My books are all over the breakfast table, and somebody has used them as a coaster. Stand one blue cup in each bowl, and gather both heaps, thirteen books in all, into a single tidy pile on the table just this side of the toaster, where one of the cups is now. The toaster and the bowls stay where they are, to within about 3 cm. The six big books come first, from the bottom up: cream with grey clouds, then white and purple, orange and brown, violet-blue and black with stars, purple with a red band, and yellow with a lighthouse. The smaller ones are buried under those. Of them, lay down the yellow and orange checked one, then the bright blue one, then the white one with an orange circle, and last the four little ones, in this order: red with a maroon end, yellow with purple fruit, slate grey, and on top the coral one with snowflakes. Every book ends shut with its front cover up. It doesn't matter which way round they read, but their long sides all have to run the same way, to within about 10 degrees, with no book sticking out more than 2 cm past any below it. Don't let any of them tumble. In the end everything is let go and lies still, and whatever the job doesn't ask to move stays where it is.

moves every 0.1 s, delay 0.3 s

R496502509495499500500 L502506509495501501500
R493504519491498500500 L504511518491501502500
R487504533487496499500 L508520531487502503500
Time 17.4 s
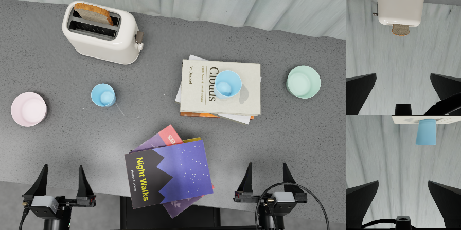C584 R560674237501510599400498501084 L434673236504509600400506503084

R484504542485495499500 L510526540486503504500
R482509544487495499500 L510540541489503504500
R483514541490495499500 L511548540493503504500
R483518537492495499500 L511553537496503503500
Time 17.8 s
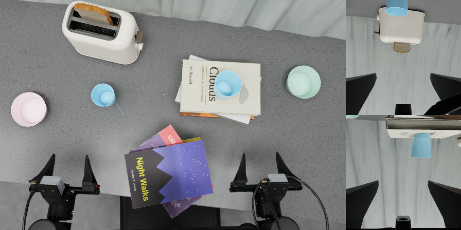C584 R555679247496531595400499496084 L437685245506532595400504504084

R483517536493494499500 L510551538498503502500
R483516534494494499500 L509549535498503502500
R484516531494494499500 L509548531497503502500
R488512523495496499500 L508538521497503502500
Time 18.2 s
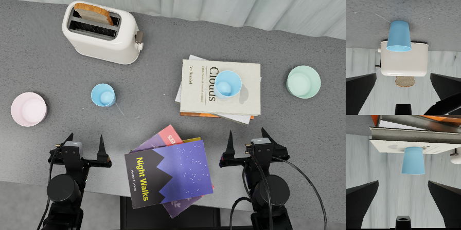C584 R548687261491545589401500490084 L440710259507547588400502507084

R491509516497497499500 L507529513498502501500
R495505508 L504514506
R498503503 L502506501
R499500502 L501501499
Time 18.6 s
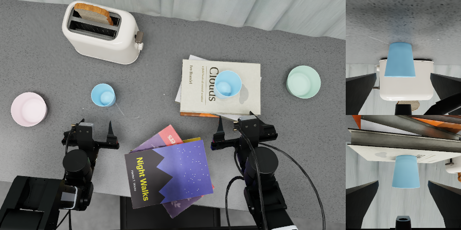C584 R544692270487551585401500485084 L442725269508550586400500509084

R499500502 L501502498
R499500502 L501503498
R499500502 L501503498
L501502498
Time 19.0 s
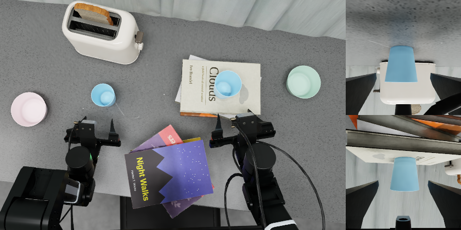C584 R543693270487551585401500484084 L442726269508550586400500510084

hold
hold
hold
hold
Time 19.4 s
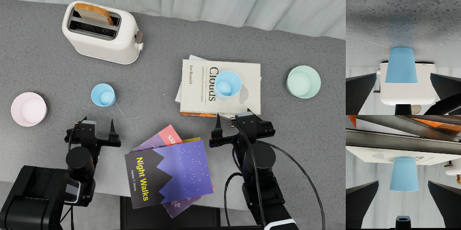C584 R543693271486551585401500484084 L442726269509550586400500510084

R499501508 L502502508
R498502517 L503503516
R496503526 L504505526
R495504532 L504507531
R495505533 L504508532
R496505532 L503509530
R497505527 L503508525
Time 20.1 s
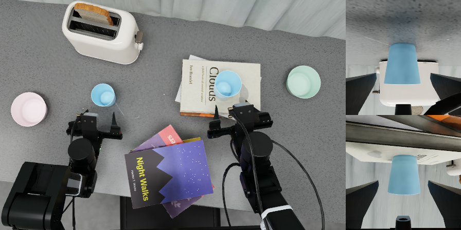C584 R541694280486551585401500484084 L444727279509549587401500510084

R497505523 L502507521
R498504512 L501505511
R500503503 L500504503
R501503499 L499503500
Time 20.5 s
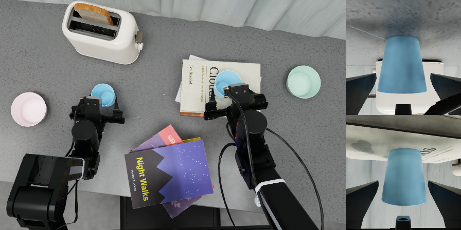C584 R539695291486551585401500484084 L445729289509549586401500510084

R500503499 L499502500
R500503499 L499502500
R500503499
R500502499
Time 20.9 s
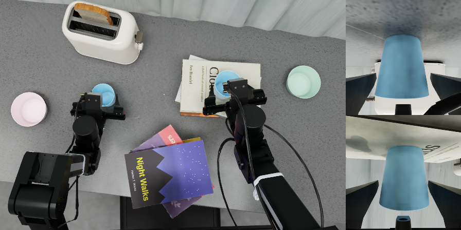C584 R539695292486551585401500484084 L445729290509550586401500510084

hold
hold
hold
hold
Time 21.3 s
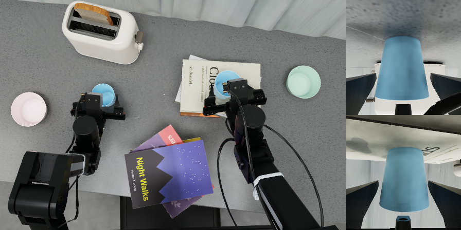C584 R539696292486551585401500484084 L445730290509551586401500510084

R500500500500500500472 L500500500500501500472
R500500500500500500472 L500500500500501500472
R500500500500500500484 L501500500500500500484
R500500500500500500487 L501500500500500501486
R500500500500500500487 L500500500500500500486
